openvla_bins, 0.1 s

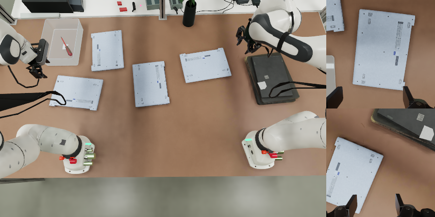R 417 -317 1022, 1 31 95, 54 80 -26, 62. L -621 -205 1043, 3 32 95, 3 95 -32, 89. Camera 1221, -1 -31 -95

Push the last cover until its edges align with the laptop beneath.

128 128 128 128 128 128 178 128 128 128 129 128 128 254
